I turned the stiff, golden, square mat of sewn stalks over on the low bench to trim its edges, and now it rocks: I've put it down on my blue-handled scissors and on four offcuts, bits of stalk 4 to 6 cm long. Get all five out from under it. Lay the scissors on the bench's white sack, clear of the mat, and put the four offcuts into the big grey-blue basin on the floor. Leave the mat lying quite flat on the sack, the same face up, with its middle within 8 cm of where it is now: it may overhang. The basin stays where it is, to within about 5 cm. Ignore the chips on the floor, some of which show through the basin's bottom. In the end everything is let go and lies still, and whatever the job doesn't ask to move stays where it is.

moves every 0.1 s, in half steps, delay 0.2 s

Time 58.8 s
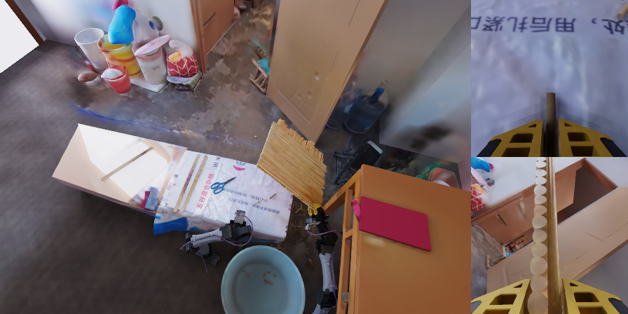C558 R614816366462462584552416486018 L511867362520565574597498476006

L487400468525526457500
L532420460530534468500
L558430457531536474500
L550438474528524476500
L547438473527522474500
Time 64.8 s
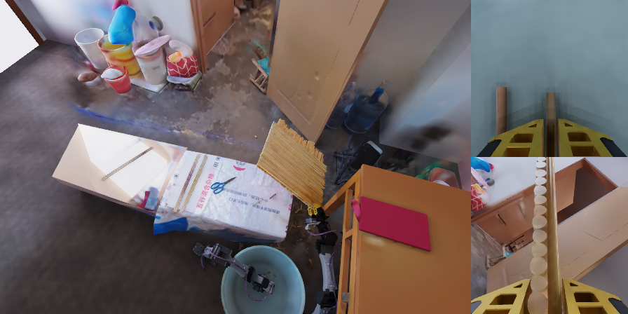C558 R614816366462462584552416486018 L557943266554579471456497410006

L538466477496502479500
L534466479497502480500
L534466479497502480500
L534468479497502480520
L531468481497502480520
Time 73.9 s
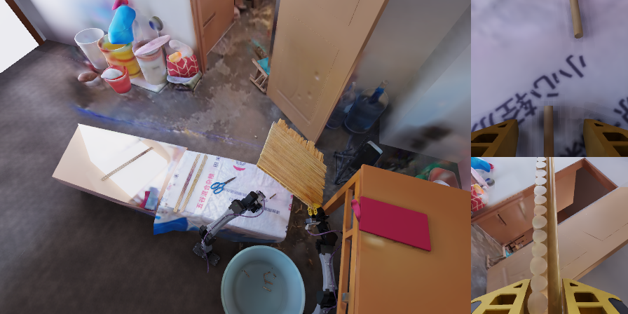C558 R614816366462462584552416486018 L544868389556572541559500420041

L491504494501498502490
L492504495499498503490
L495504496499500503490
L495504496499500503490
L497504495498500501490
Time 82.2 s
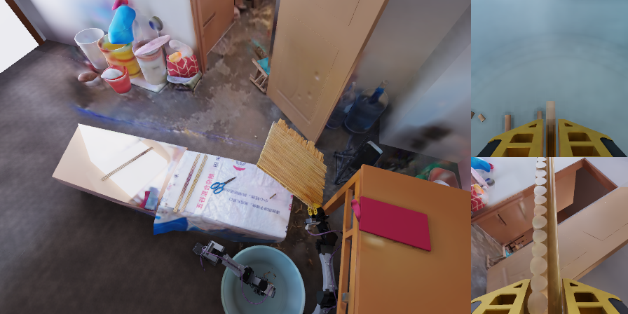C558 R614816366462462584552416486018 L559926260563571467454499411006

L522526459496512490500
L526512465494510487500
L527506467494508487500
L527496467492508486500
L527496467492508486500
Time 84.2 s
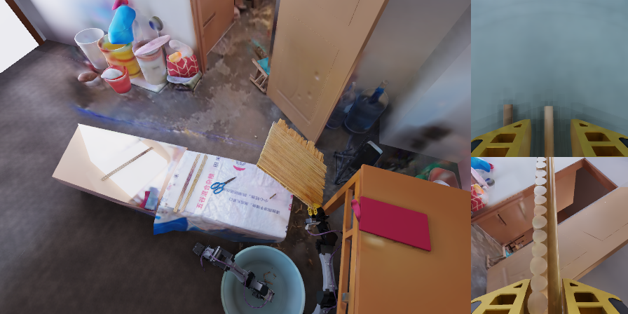C558 R614816366462462584552416486018 L557943256555577467449500414024

L513484490497502495500
L505494497
hold
L497504502
L495506503
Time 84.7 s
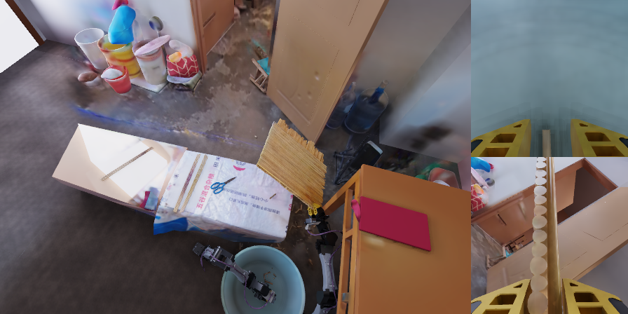C558 R614816366462462584552416486018 L560939253559573464448500415024

L495506503
L495506503
L495506503
L498506504
L495506503
L497506502
L498504504
L497504502
L497502502
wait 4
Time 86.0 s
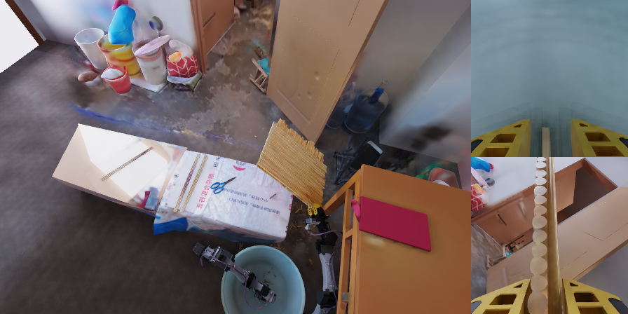C558 R614816366462462584552416486018 L559940254558574465448500415024

L502462508500496500500
L504426514
L506384534499490498521
L511344552498486492521
L511360545495486489511
L508366563495482489500
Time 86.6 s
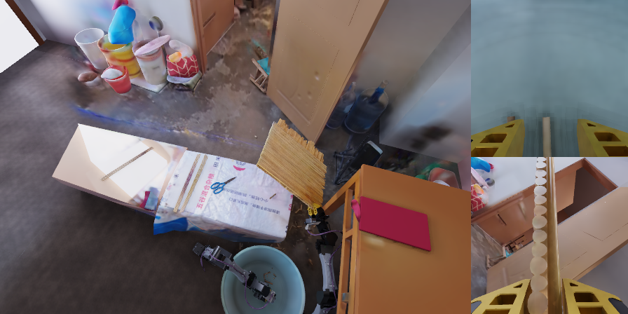C558 R614816366462462584552416486018 L558933256555577467449500414044

L498382577499478494500
L493376596500474493500
L498352604499470487500
L501378579498476485500
L497384584498474485500
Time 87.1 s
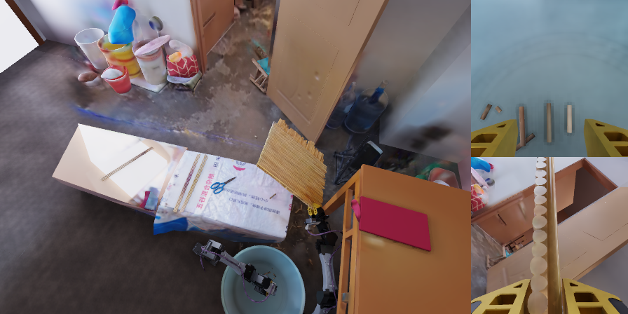C558 R614816366462462584552416486018 L558913267560574471457500410045

L491390592498472485500
L487380613500468484500
L493390589498472482500
L489382589498472478500
L482390598499470479500
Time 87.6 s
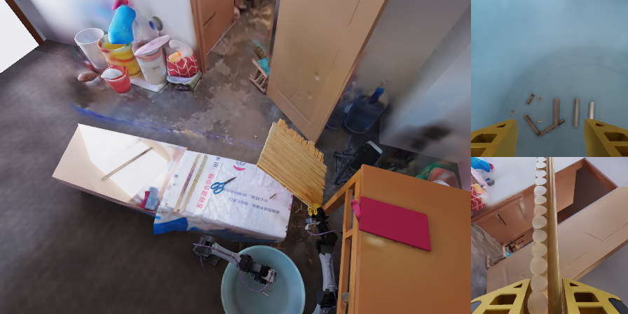C558 R614816366462462584552416486018 L558896282568570479469501405045

L476384622499464479500
L483398599499470479500
L480396597501470478500
L475402605502468480500
L475404616500464481500
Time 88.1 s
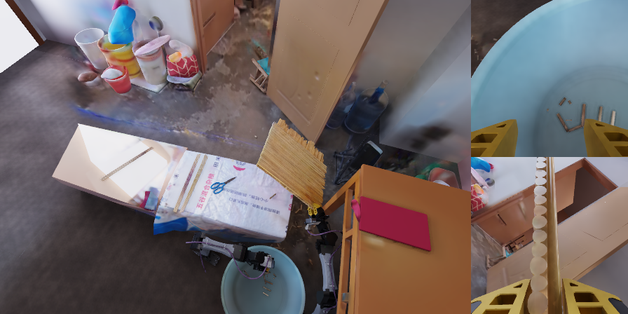C558 R614816366462462584552416486018 L556882297575565488482502402045

L475402616501462478500
L473406601502466480500
L478428572501474483500
L480432575502474485500
L480432583502472485500
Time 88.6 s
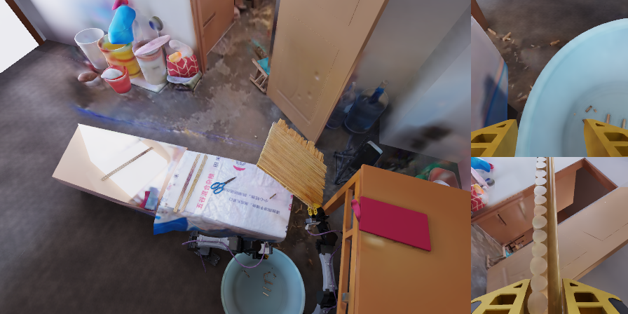C558 R614816366462462584552416486018 L554872315580560501499503400045

L481420599503466482500
L483428576503472482500
L486434577502474485500
L489438582503472486500
L492434599503468486500
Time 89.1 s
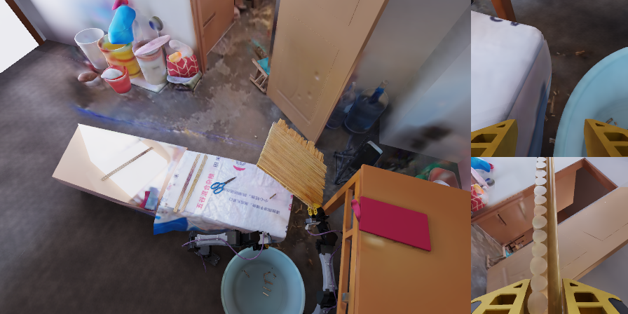C558 R614816366462462584552416486018 L554866327581558511512503401045

L497450575503474489500
L501466574501474494500
L505472581500474496500
L510464600501468494500
L502468576500474493500
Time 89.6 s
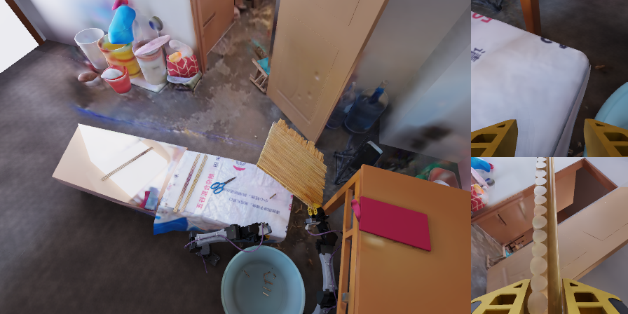C558 R614816366462462584552416486018 L555858341581555523525503403045

L503470573500476493500
L504472580501476494500
L511468599501472494500
L507476576500476496500
L503484573500478496500
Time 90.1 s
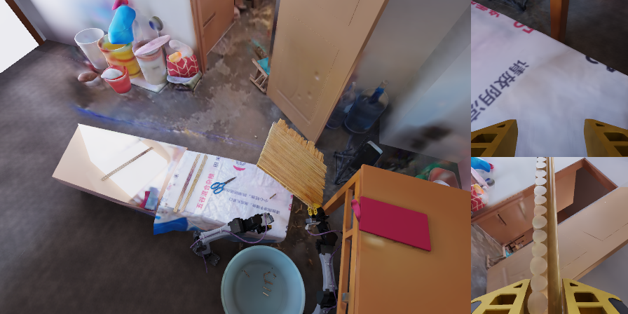C558 R614816366462462584552416486018 L558855357577554533538503407045

L503484578500478496500
L508482598500474496500
L505482577500478496500
L503490573498480497500
L501494574498480497500
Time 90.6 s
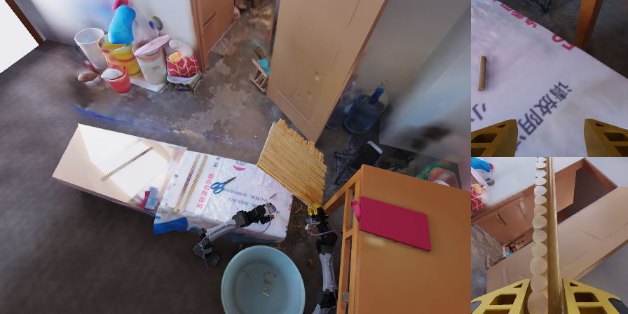C558 R614816366462462584552416486018 L562855372573555541548502412045

L503490585499478494500
L501494574500482496500
L500496561500484496500
L500490549501486494500
L498486546500488493500
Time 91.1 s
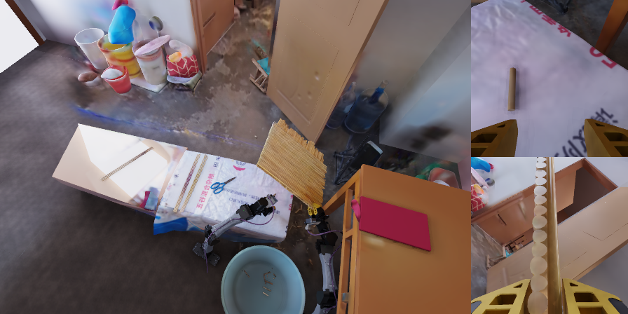C558 R614816366462462584552416486018 L564857384569556546555501417045

L497486544501488494500
L495486541501488494500
L495488534501490494500
L494490532501490494500
L494488532501490494500
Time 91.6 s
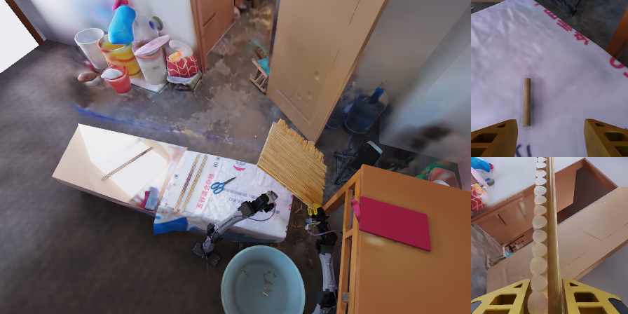C558 R614816366462462584552416486018 L565858389567556549558501419045

L496486535501490494500
L495486531501490494500
L493486523501492494500
L492488517501492494500
L492486517501492494500
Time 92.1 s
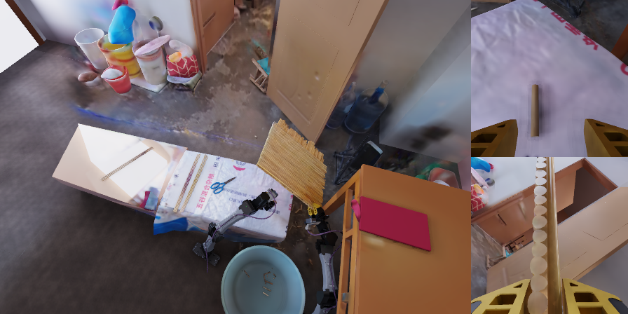C558 R614816366462462584552416486018 L566858392566556550560501420045

L492486517501492494500
L492486517501494494500
L492486514501494494500
L495486510502496496500
L499486506
L499488503
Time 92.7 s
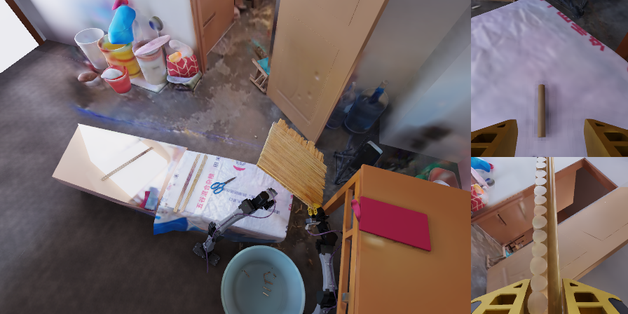C558 R614816366462462584552416486018 L565858394566556551561500421045

L499494503
hold
hold
L509514515502498499500
L518526526
L523536530502496499500
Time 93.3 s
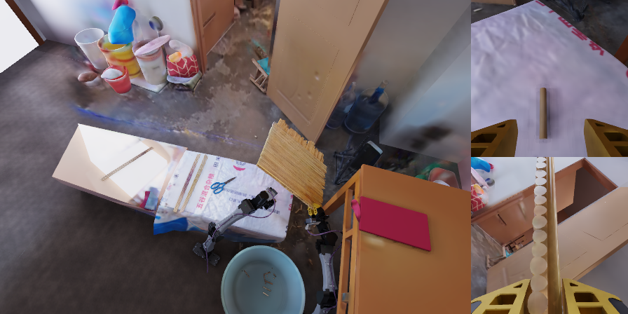C558 R614816366462462584552416486018 L565856394566554552562500421045

L524552528
L521556520
L517548516496500505500
L513538513
L509530511
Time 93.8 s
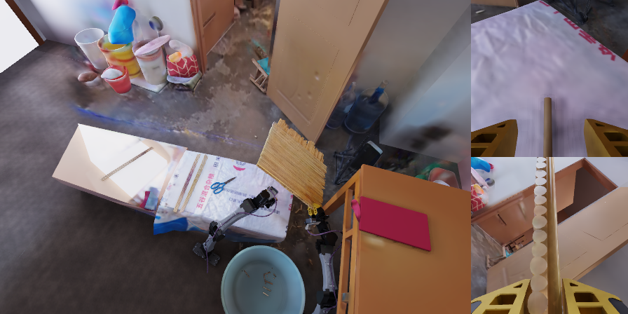C558 R614816366462462584552416486018 L568861398566553553563500422045

L509530506
L509534504498500504500
L507542503494500506500
L507542503494500506500
L506538501496500505500
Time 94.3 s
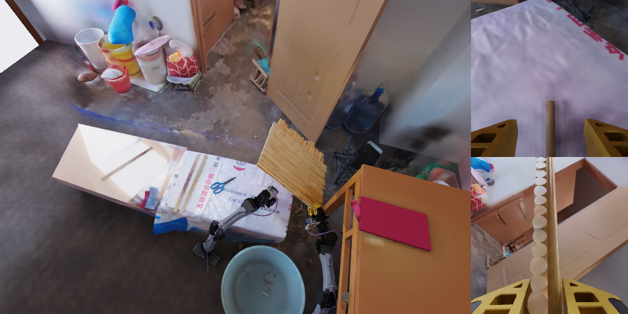C558 R614816366462462584552416486018 L569863400566553553563500423045

L506536501497500507500
L504530502496500505495
L506524501498500504495
L504524500498500504490
L504524500498500504490
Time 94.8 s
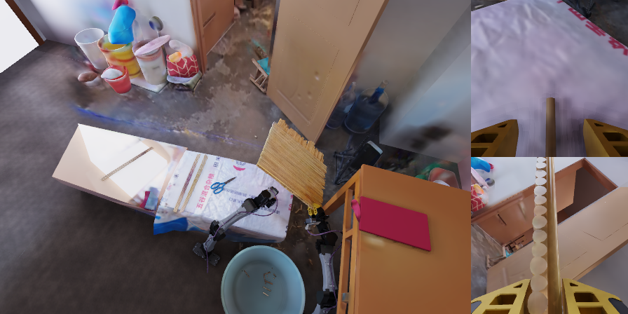C558 R614816366462462584552416486018 L569865400565554553564500423041

L504524500498502504490
L504518500498502504490
L502510499498502501490
L502502499498502501490
L501502497498502501490
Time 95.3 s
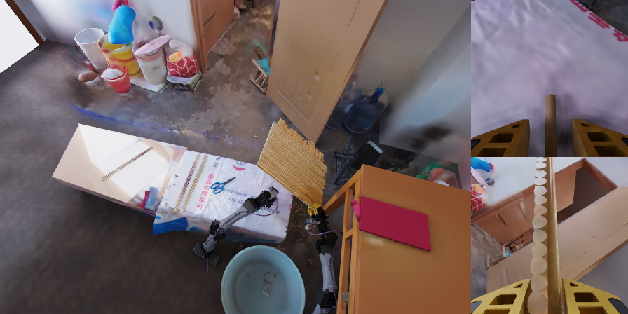C558 R614816366462462584552416486018 L569868400564555553564500423023

L499502498498502501490
L499502498498502501492
L498502497498502501494
L498502497498502501495
L498502497499500503495
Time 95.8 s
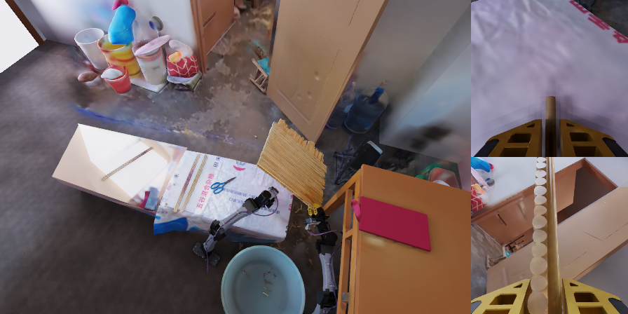C558 R614816366462462584552416486018 L570868400564555553564500423007

L499502498499500503495
L499502498499500503495
L499502498498500501505
hold
hold
hold
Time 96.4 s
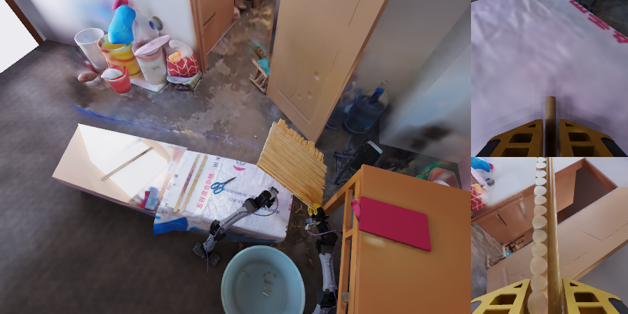C558 R614816366462462584552416486018 L570868400564555553564500423007

L490478492502500496500
L483454487505500492500
L473422467509502488500
L466388448513504483500
L465380420515510482500
L472376405516512481500
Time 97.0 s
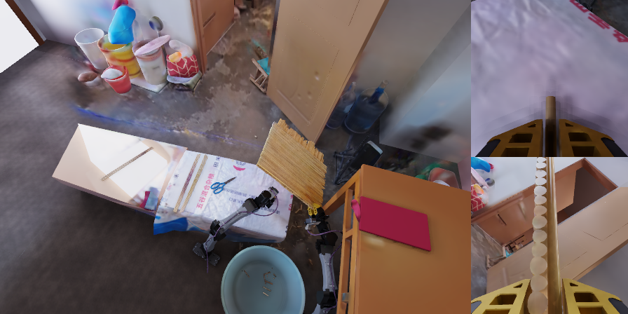C558 R614816366462462584552416486018 L568867399564556552564500423007

L481390392517514482500
L483424423513510487500
L483450431512508493500
L484460428511508495500
L483456414512510497500
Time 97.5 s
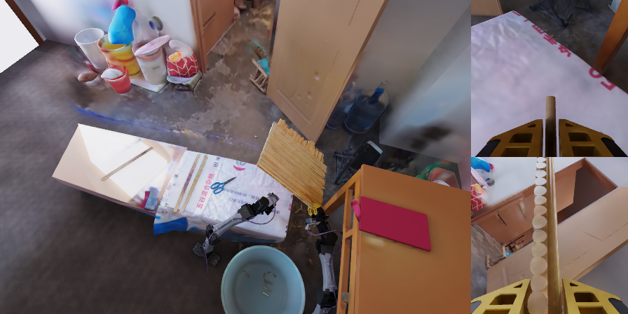C558 R614816366462462584552416486018 L568854383573550548555499417007

L483444426514508492500
L477440428513510490500
L472446428513508490500
L474450415514512492500
L477452432514508492500
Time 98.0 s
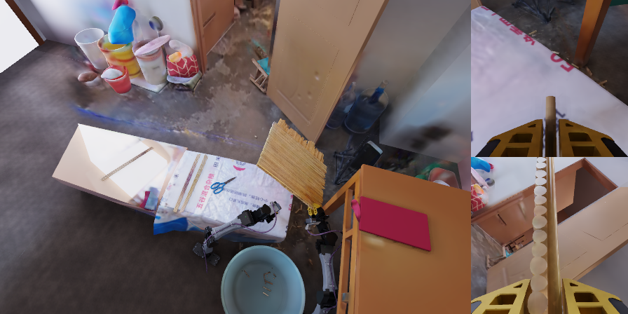C558 R614816366462462584552416486018 L569854369575551542548502412007

L476454430511510491500
L472458431511510491500
L470464417512514493500
L472460435511510491500
L472458435510510489500
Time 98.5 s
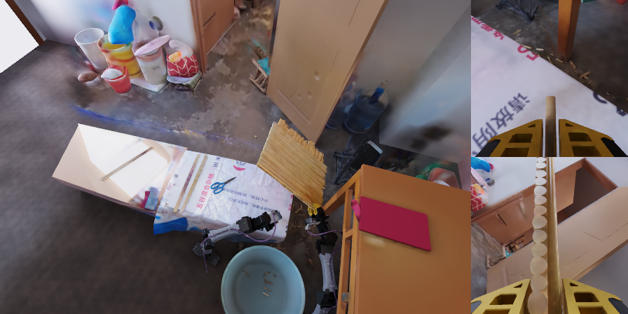C558 R614816366462462584552416486018 L569854353578552535538504408007

L469464434510510489500
L466470422510514489500
L471464438509512488500
L472462440508512486500
L473464437509512485500
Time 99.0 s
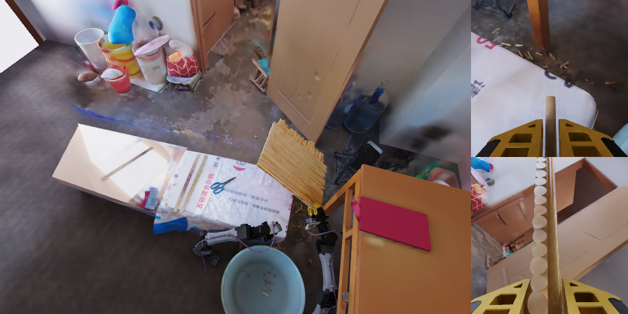C558 R614816366462462584552416486018 L567856337580554526526506404007

L472470423508516486500
L477462439508512483500
L478462445506512480500
L480468444505512481500
L480474430505516481500
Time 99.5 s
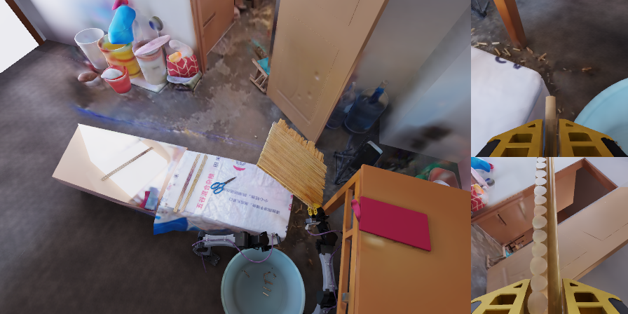C558 R614816366462462584552416486018 L565859323581556517515508401007

L484464444504512479500
L486470447501512478500
L489476448501512478500
L488486435499516479500
L492474449499512479500
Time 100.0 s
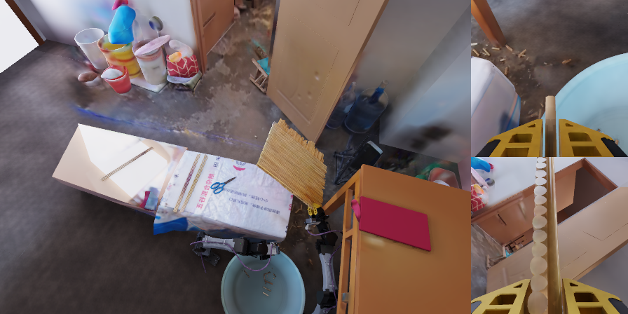C558 R614816366462462584552416486018 L563865311581557509504509400007

L494478452496512479500
L497484450495512480500
L499504437494516483500
L498490447494514483500
L503492447493514481500
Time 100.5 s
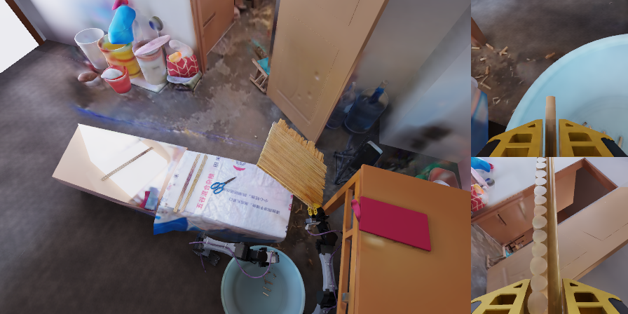C558 R614816366462462584552416486018 L563873300581559501494509401007

L508500444491516482500
L508520429492518486500
L508508444492516486500
L511514442490516487500
L515526439491516489500
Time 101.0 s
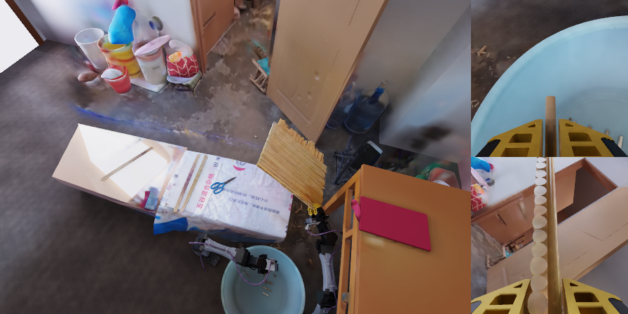C558 R614816366462462584552416486018 L563880290580559493486508401007

L513542426490520492500
L512528439492518491500
L509526438492518491500
L510520433490520487500
L509532419489522490500
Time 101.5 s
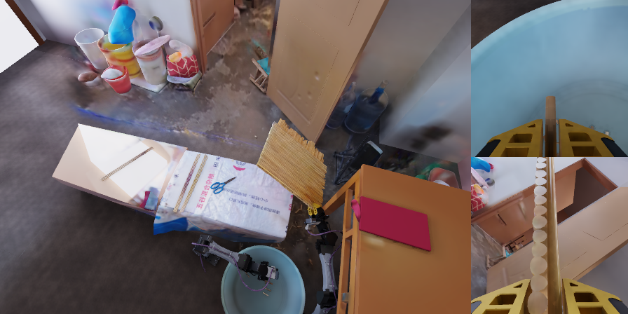C558 R614816366462462584552416486018 L564890282578561486478506403007

L507524435492518491500
L504524434492520491500
L503522432491520489500
L502530419491524489500
L500524434492520491500
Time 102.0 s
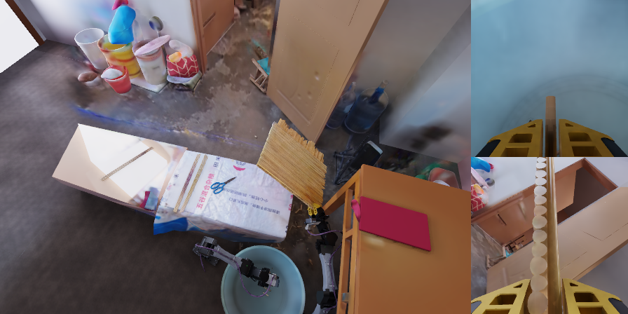C558 R614816366462462584552416486018 L564899271575562477468503405007

L497526434492522491500
L496524432492522491500
L495534419492526491500
L493526434493522493500
L488532439494520494500
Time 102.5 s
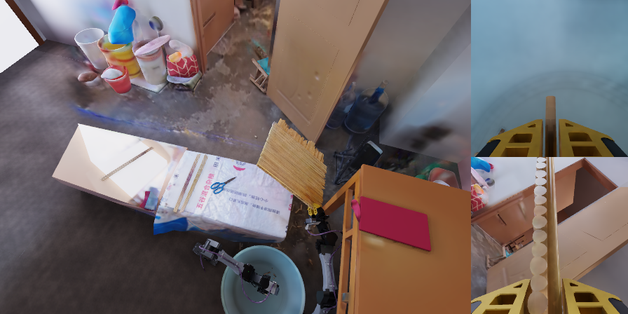C558 R614816366462462584552416486018 L564909260570563468458501409007

L489532441496518493500
L487544433497522495500
L487536445497518495500
L484542456497516499500
L486542462497514499500
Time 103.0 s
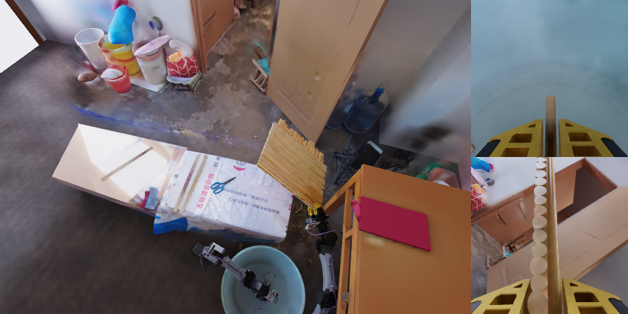C558 R614816366462462584552416486018 L561921250564567462449500414007

L486546462499514498500
L484548466501512502500
L483540473500510500500
L488528477499508498500
L490520480498508497500
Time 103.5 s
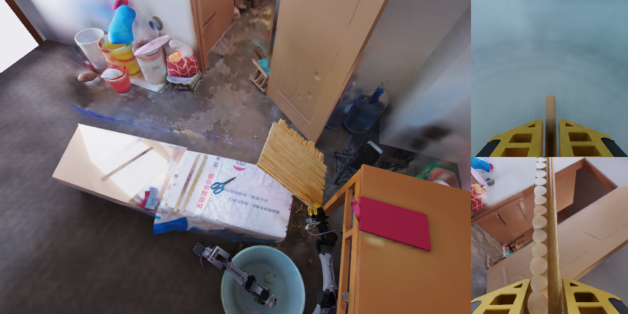C558 R614816366462462584552416486018 L559932247558572462445500416007

L491510482497508495500
L492508484498506497500
L492508484498506497500
L492512484498506497500
L492512484498506497500
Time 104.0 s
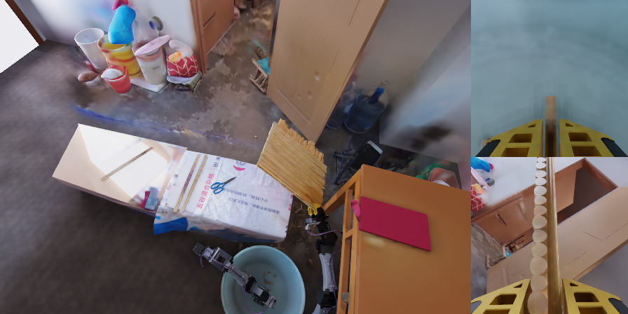C558 R614816366462462584552416486018 L558936247556574463445500417007

L493510485498506497500
L493508485498506497500
L495502484497506495500
L495498484496506493500
L495494484496506493500
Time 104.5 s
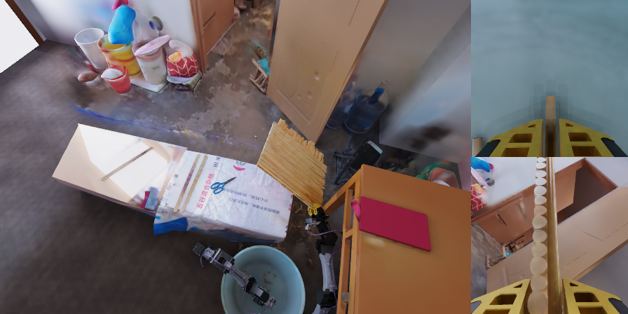C558 R614816366462462584552416486018 L557940247555576464445500417007

L495492484496506493500
L495494484496506493519
L495494484496506493519
L496494486497506495513
L498494489495504496500
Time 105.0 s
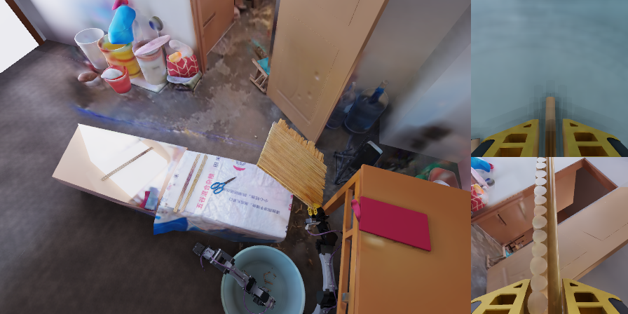C558 R614816366462462584552416486018 L557940246555575463444500417024

L501492494
L501494497
L500496500
L500494500
L501496502
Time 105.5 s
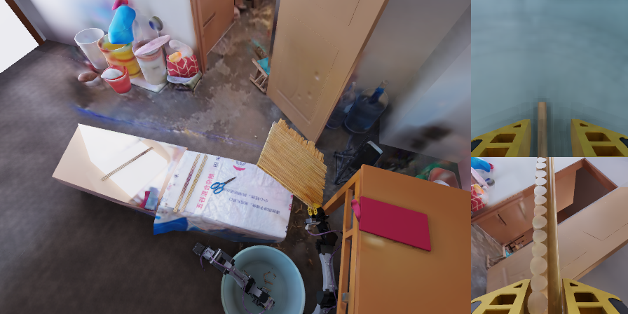C558 R614816366462462584552416486018 L557940245555573461442500418025

L501496502
L501496502
L501496502
L501496502
L501496502
L501496502
L501496502
L500496500
hold
L500496500
R489508474503498493490 L499466503501500502515
R479516450505494485490 L499436503501500502515
R474516439506494482490 L500420500501500502508
R468502421511490477490 L498394501
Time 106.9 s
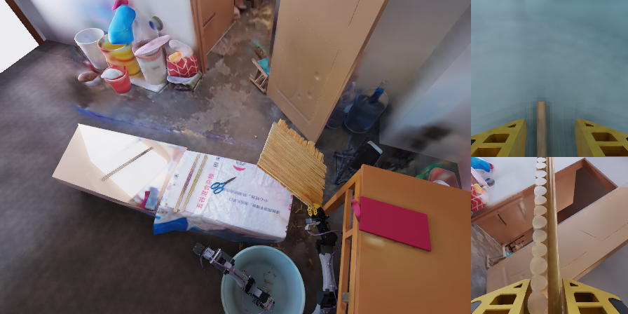C558 R614820365462464585551415487018 L556940245554575462442499418039

R463482405520490476490 L491388508499500498500
R460472393527488474490 L481394519504500502500
R465458409527490479490 L483422515
R465460411529488478490 L476428522505500504500
R466476413527490479490 L467430530507498507500
